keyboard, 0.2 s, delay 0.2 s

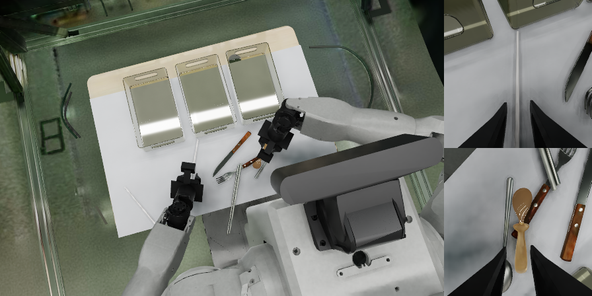R 152 1080 213, -16 94 -30, -88 0 48, 33. L -108 1096 117, 9 77 63, 99 0 -14, 30. Camera 1124, 0 98 19, 100 0 0

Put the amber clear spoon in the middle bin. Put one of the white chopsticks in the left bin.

R> a1 f8 w3 L> a1 f6 w3
